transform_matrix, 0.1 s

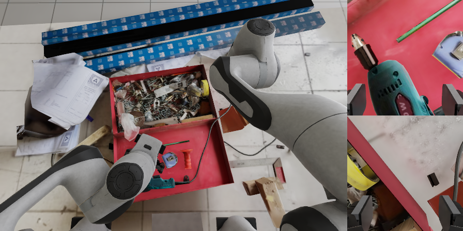R 619 -257 212, -1 1 -100, -44 -90 0, 55. L 311 55 228, 18 1 -98, -40 -91 -8, 62. Camera 279 -41 927, 27 0 -96, 0 -100 0
right matrix: 0.896 -0.443 -0.011 0.619 -0.443 -0.896 0.009 -0.257 -0.014 -0.003 -1.000 0.212; gripper: 0.055
left matrix: 0.899 -0.401 0.178 0.311 -0.409 -0.913 0.006 0.055 0.160 -0.078 -0.984 0.228; gripper: 0.062

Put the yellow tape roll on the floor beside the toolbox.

right matrix: 1.000 -0.031 -0.005 0.649 -0.031 -1.000 0.003 -0.217 -0.005 -0.003 -1.000 0.196; gripper: 0.049
left matrix: 0.756 -0.641 0.134 0.281 -0.641 -0.766 -0.042 0.148 0.129 -0.054 -0.990 0.244; gripper: 0.065
